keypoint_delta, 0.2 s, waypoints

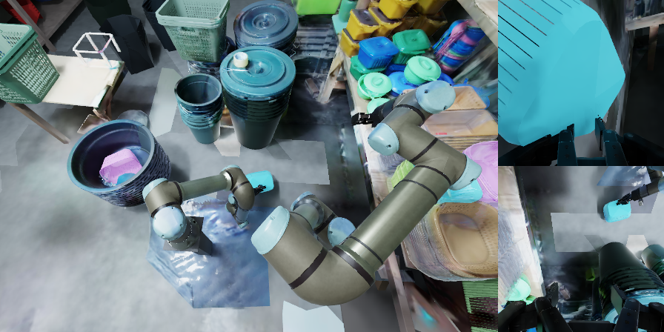R 452 611 515, 2 88 48, -100 -1 7, 71. L 145 1506 603, 74 49 45, 42 -87 26, 29. Camera 1639, 2 88 47, 100 -2 0

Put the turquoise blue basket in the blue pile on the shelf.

R487552518469507487530508483 L502504483500499501496506498
